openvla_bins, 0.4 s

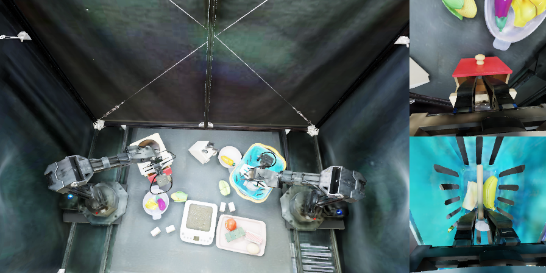R 237 210 1208, 12 23 96, 81 53 -23, 14. L -222 158 1202, -2 44 90, -90 39 -21, 10. Camera 1235, 2 -43 -90

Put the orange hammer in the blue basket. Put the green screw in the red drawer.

128 128 128 129 127 129 126 128 128 128 128 128 128 100
